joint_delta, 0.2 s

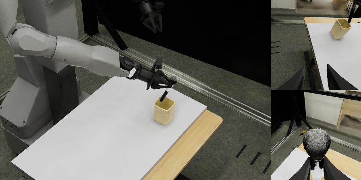R joints -22 -16 61 64 -36 5 -14, 615 73 234, 81 45 -37, 48 -88 -2, 19. L joints -17 66 -43 -96 65 -22 -1, 357 357 240, 78 -36 -50, -28 -93 23, 36. Torso joints -100. Base. Camera 1333 -1146 1581, -42 57 -70, 80 59 0

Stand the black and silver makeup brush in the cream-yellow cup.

R495507504489505507504493 L500500500500500500500501 B500500500
